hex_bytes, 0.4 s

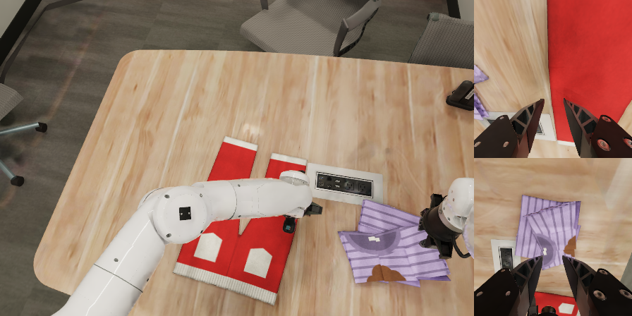R 453 864 238, 0 100 0, -13 0 -99, 35. L 184 1024 365, 20 96 19, -94 14 31, 32. Camera 1054, 0 89 46, 100 0 0

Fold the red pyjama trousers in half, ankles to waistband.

80080080080080080095B7FA7FF84E7F77F37FFFFF
